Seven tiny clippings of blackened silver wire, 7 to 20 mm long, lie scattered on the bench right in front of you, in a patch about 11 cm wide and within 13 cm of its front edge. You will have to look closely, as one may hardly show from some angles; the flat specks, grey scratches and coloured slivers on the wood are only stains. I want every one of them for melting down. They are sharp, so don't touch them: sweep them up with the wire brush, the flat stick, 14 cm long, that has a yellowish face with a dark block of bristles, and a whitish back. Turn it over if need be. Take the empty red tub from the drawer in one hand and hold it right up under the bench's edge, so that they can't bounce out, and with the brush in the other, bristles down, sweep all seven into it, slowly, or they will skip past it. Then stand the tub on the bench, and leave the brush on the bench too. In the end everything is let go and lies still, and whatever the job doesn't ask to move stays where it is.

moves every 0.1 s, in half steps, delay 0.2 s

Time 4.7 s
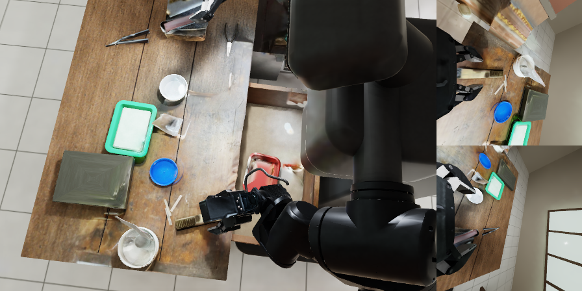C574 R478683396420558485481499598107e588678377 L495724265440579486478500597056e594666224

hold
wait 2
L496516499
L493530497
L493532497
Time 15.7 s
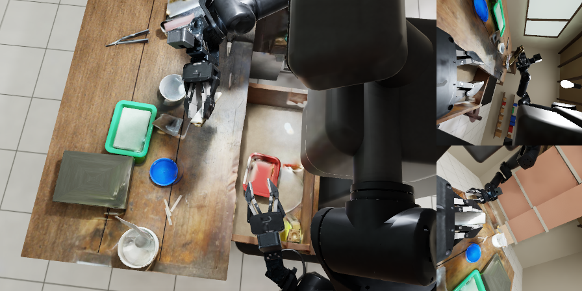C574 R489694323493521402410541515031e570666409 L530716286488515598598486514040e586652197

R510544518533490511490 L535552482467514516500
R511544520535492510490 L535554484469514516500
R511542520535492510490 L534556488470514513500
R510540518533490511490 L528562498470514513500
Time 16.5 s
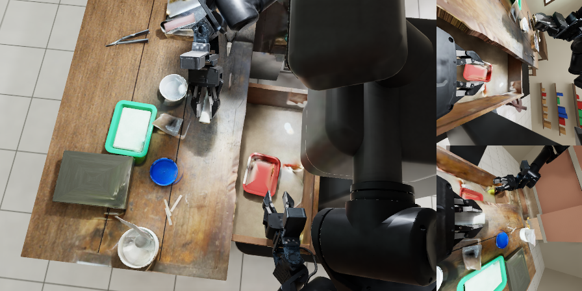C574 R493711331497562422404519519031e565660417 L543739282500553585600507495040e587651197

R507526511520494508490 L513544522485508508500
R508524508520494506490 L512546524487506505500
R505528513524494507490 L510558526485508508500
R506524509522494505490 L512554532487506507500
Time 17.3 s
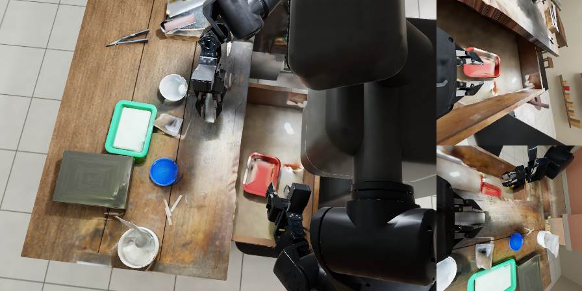C574 R495721336495581441401505515031e561658418 L548757290502569572597515483040e588660207

R502508501507496504490 L503524514495502503500
R502508501507498503490 L503520512494502501500
R500506502 L503514512
R500504500504498501490 L502512510498502500500
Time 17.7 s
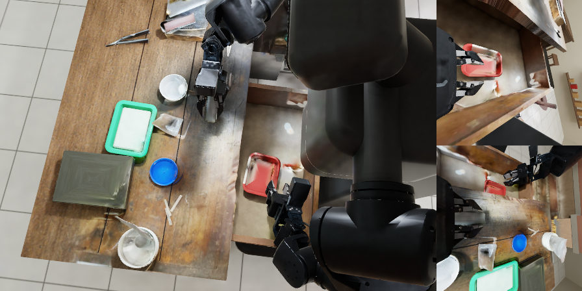C574 R496724337494585447401502514031e561658418 L549763293503572569597516480040e587663210

R500504500 L503512505
R502502500502498501490 L501510506499500502500
R500502502 L501510506497500503500
R500504502504500501490 L503508505
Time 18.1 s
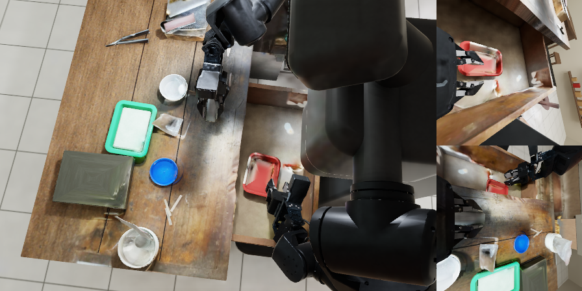C574 R496725338494586449401501514031e560658418 L549764294502573568596516479040e587664211

L503506505
L501504504
L500502502
hold
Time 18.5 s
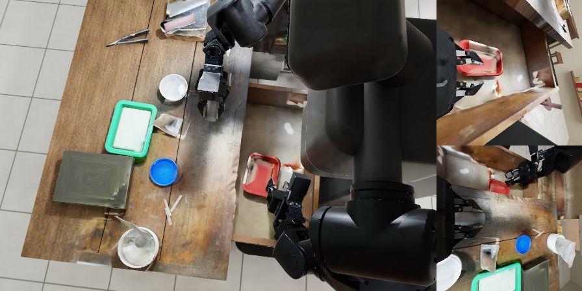C574 R496725338494587451401500514031e560658417 L549766294502574567596516479040e587665213

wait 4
L500518508500502500500
L501532512
L499534513
L498528509
L497520507500502500500
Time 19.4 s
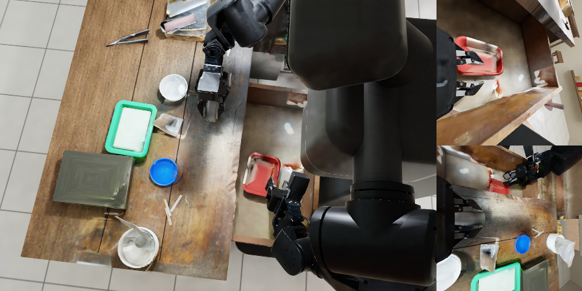C574 R496725338494587451401500514031e560658417 L549771296503574567596516478040e585667215

L499516506
L499514504
L501512504
L499510502
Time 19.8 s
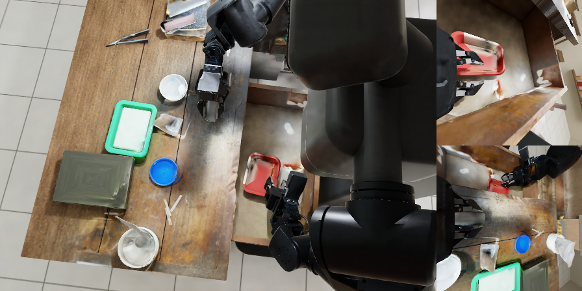C574 R496725338494587451401500514031e560658417 L549774297503574567596516477040e583670217

L499510504
L499512504
L500510502
L500504500500500500460
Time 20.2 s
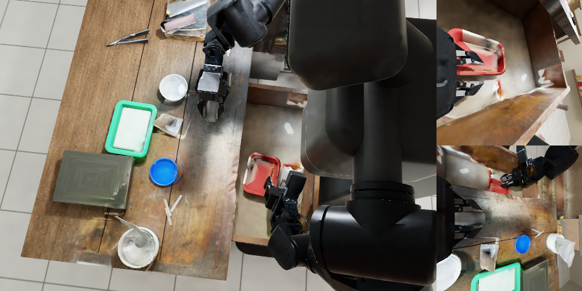C574 R496725338494587451401500514031e560658417 L549776298503574567596516477040e582671218

L500500500500500500460
L500500502500500500472
L500500500500500500492
L500500500500500500495
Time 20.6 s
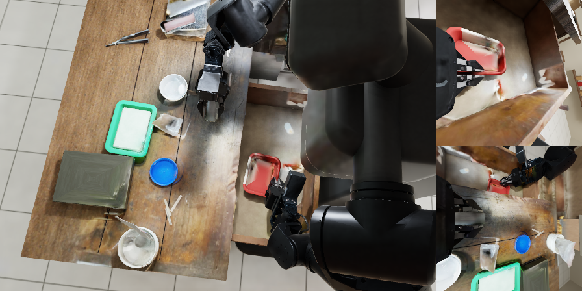C574 R496725338494587451401500514031e560658417 L549777298503574567596516477006e582671219

L500500500500500500495
L500500500500500500495
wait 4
L495460505
L491420512499498496495
L474406529498494492495
L462414538498492490495
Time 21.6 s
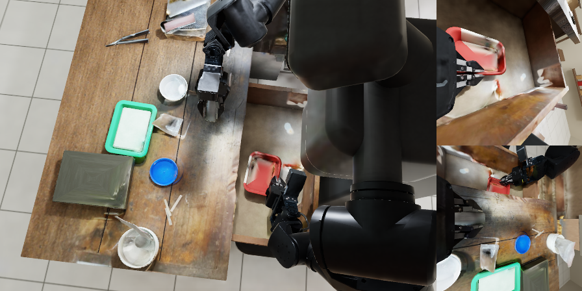C574 R496725338494587451401500514031e560658417 L549768300505575566596513477006e585669218

L452416548500492490495
L450420549502490489495
L459430536501492494495
L471438523499496496495
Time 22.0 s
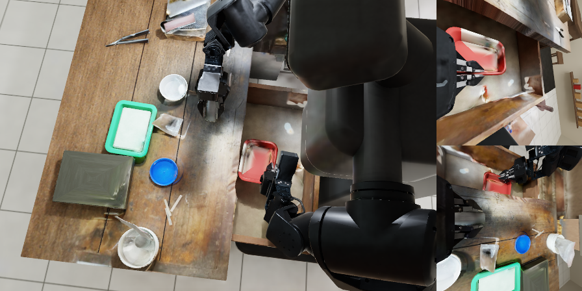C574 R496725338494587451401500514031e560658417 L542753308509575565598505481006e589667220

L488464511
L496486507e496500493
Le494500491
hold
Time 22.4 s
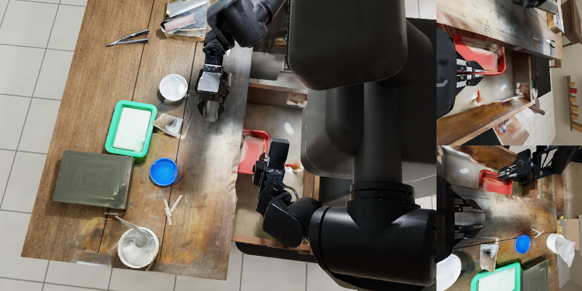C574 R496725338494587451401500514031e560658417 L538746311509575565599503483006e590668222

hold
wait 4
R486508475488496501490 L500500502
R473516447476494502490 L501498504
R470518450478496501490 L501498506
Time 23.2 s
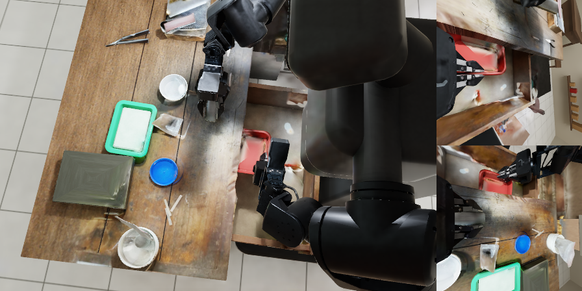C574 R495725335494585447401500512031e559660416 L538746311509575565598503483006e589668221

R472516457482496502490 L499498506
R475514463482496502490 L499500504
R482514467485498499490 L501500504
R486512476490498500490
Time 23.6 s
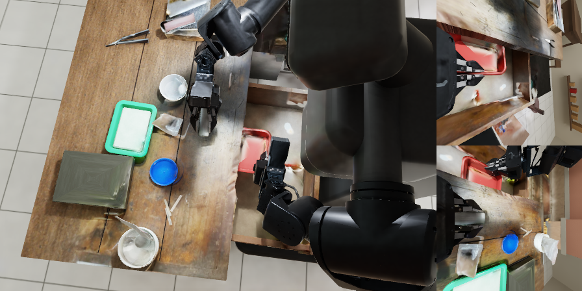C574 R489728325495576435400500508031e557664411 L538746312509575565599503483006e589668222

R489508478490498500490 L501500504
R493506487494498499490
R496510493 L500500502e494500491
R497512497 L500498500e493500489
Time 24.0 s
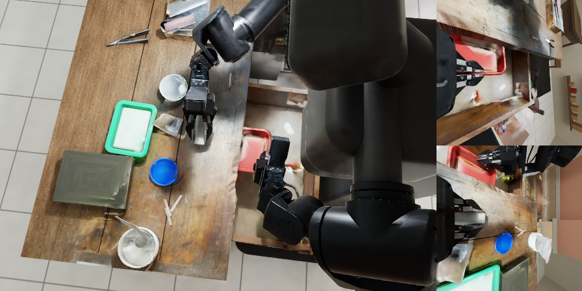C574 R487730321495571430400500507031e556667408 L539745312509575565599503483006e589668222

R499512496498500499490
R497510497 L500496500
R498510499498500500490
R500510498
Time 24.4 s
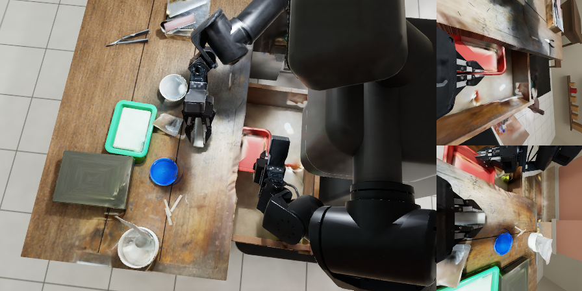C574 R486732320496571429400500507031e555667407 L538745312509575565598503483006e589668221

R500512498 L500498500
R500508498
R502508500
R503508503
